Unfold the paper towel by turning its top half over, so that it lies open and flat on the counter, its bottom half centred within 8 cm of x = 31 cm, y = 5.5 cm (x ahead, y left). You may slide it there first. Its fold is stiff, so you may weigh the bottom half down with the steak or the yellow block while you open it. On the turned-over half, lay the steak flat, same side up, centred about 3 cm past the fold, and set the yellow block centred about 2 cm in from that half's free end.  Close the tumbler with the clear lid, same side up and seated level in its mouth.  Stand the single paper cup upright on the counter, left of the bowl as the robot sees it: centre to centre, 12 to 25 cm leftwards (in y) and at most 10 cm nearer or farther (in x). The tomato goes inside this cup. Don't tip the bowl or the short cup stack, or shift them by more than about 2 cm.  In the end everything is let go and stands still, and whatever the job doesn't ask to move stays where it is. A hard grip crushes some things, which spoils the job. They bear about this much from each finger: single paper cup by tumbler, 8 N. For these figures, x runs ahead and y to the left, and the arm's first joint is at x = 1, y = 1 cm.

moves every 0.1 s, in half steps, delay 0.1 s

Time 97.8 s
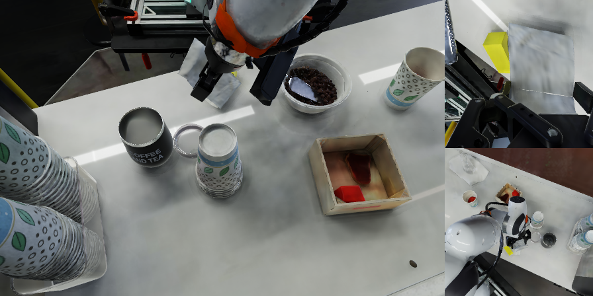C562 R492617349465587536456518412078e504472407

R502488472519502535490
R506488470519502535490
R509490470518504533490
R515492470519504532490
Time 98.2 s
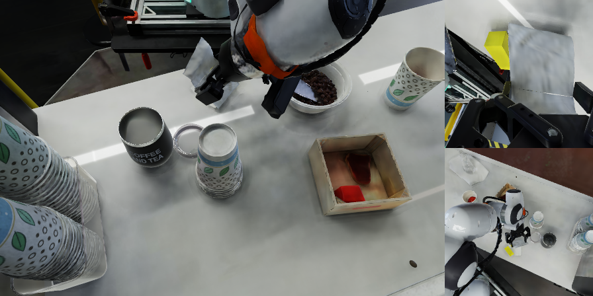C562 R493615347451576543453518414078e514477400

R511494474513504524490
R512494473513504524490
R512492476515504525490
R512492478513504521490
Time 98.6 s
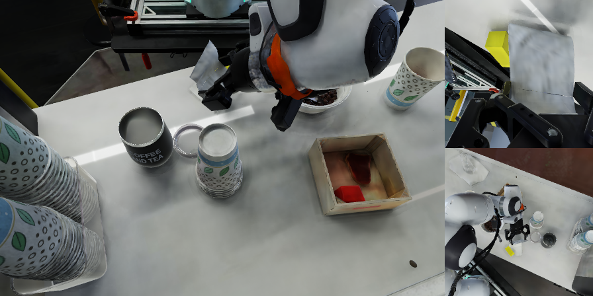C562 R494615346442567547451518415078e522482395

R516494477513504521490
R516494477515504525490
R515494478512504519490
R514496480509504514490
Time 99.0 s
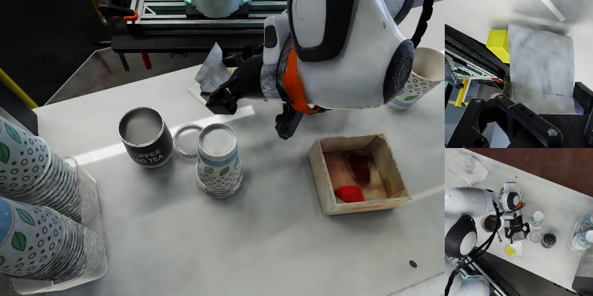C562 R495614344436558551450518416078e528486392

R511498483506504508490
R508496486503504506490
R508494488503504503490
R508492491
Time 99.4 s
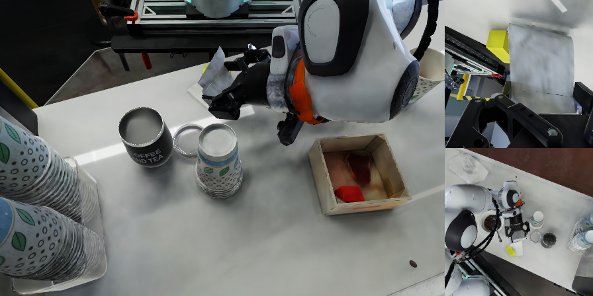C562 R496615344434555552449518416078e531489390

R507494493
R503496494
R498498496
hold
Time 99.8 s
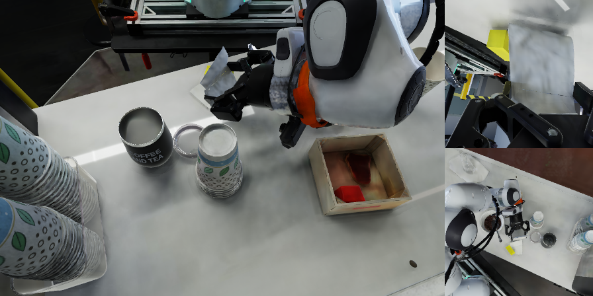C562 R497614342435554553447518417078e532490389

hold
hold
hold
hold
